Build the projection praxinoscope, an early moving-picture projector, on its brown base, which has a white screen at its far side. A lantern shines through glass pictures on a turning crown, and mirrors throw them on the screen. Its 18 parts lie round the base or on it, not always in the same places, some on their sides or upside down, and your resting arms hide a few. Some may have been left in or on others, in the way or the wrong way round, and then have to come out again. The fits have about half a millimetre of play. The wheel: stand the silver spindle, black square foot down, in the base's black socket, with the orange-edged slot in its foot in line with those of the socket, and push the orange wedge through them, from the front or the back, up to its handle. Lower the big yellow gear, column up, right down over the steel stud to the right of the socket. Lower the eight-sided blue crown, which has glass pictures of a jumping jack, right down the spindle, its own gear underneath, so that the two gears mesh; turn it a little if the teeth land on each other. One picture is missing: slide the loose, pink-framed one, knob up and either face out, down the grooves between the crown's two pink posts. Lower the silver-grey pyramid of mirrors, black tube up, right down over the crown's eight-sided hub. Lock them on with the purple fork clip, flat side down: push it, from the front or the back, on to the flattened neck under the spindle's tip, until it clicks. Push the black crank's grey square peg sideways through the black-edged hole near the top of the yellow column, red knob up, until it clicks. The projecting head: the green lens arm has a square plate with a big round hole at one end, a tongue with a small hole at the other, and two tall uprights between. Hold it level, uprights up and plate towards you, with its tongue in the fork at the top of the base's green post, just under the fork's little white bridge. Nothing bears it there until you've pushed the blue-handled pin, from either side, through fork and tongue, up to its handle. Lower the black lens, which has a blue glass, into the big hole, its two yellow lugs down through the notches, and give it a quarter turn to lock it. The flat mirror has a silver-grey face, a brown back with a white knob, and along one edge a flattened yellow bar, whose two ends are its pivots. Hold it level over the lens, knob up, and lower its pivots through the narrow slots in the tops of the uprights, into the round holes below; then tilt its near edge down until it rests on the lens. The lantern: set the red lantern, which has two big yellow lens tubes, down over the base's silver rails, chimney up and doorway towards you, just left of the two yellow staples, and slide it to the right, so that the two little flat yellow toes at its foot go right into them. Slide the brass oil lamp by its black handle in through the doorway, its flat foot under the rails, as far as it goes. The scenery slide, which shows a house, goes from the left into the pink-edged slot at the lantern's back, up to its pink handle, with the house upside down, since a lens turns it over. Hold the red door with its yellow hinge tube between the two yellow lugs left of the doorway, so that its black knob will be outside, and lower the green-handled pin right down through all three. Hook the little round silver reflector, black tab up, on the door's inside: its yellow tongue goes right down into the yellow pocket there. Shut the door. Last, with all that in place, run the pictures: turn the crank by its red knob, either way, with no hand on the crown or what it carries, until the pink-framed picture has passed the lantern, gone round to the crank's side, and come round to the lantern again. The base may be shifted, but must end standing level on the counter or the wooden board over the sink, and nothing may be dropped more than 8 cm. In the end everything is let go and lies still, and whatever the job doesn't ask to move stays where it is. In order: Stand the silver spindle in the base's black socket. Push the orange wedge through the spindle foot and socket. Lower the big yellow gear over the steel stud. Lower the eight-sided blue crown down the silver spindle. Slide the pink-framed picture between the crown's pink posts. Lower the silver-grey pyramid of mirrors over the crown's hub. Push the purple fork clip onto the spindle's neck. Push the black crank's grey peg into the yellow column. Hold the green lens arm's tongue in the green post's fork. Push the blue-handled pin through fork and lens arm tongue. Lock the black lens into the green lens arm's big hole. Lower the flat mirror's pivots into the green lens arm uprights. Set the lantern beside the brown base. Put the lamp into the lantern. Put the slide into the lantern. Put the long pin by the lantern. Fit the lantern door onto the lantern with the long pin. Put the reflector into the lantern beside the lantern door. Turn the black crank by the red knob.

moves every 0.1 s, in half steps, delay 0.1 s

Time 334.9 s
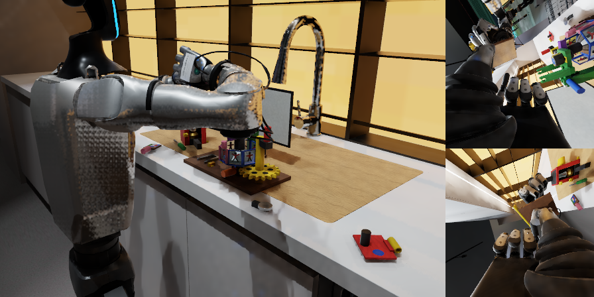C519 R480526469495531595593536493015e502524384 L478529482508492401594466510052e414548489

hold
hold
hold
hold
hold
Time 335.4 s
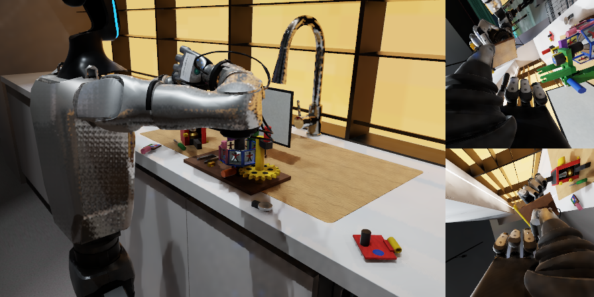C519 R480526469495531595593536493015e502524384 L478528482507492401593465510052e414548489

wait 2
R514498504490510508490 L497506524
R526496505481522517490 L492514546
R534498505473528521490 L492518556
R532500505471530521490 L490518550
R528502505471528523490 L492516544
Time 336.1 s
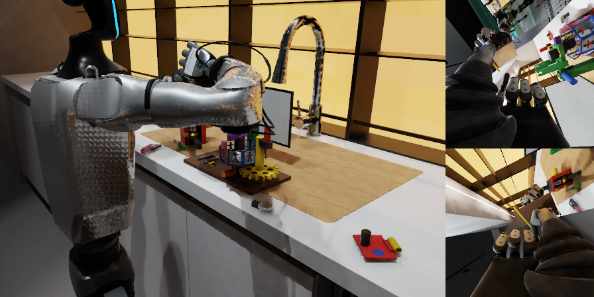C519 R485525470504540591588542478015e502522383 L477530489506492401593464509052e419547489

R528504505471528523490 L491516542
R526506505471530523490 L495514528
R528506505471530523490 L496512514
R526504505471532523490 L498508502
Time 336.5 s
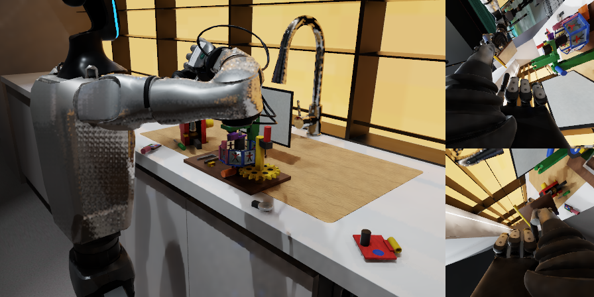C519 R489526472512557582577547456015e502519384 L476531495507492401593464510052e424546488

R524504505471530523490 L500504498
R522506505471530523490 L500504498
R522508505471530523490 L500504496
R522508505469532523490 L500504496
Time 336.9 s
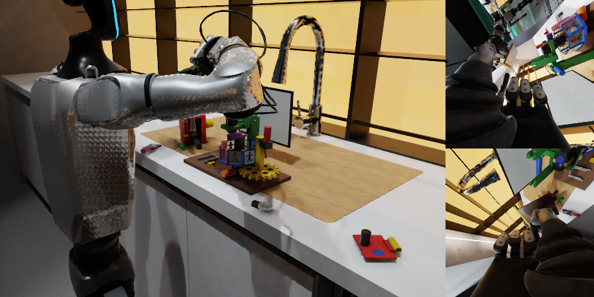C519 R492526473517571568561547436015e502517386 L476532495507492401593464510052e424546488

R522510505469532523490
R522510505471532523490
R524510503471532523490
R522508503471532523490
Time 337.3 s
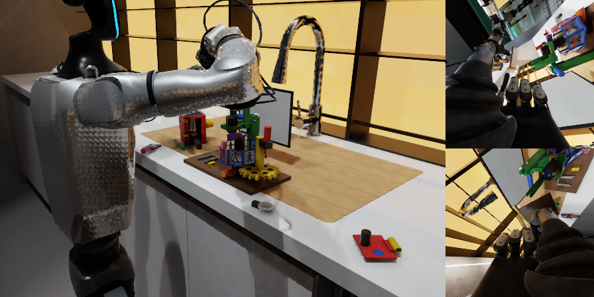C519 R495527474518584551542540419015e502514390 L476532495507492401593465509052e424546488

R524508503471532523490
R522510503471534523490
R524512501471534521490
R522514501473532521490
